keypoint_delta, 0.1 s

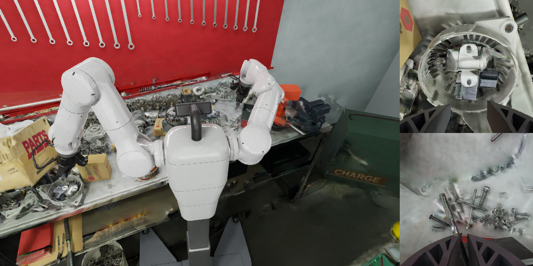R 245 784 1202, -15 98 12, 35 -6 94, 6. L -588 787 651, -37 93 4, -3 3 -100, 39. Camera 958, 0 65 76, 100 0 0

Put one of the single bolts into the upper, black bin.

R532486496505499509501499498 L500500500499500496500500505
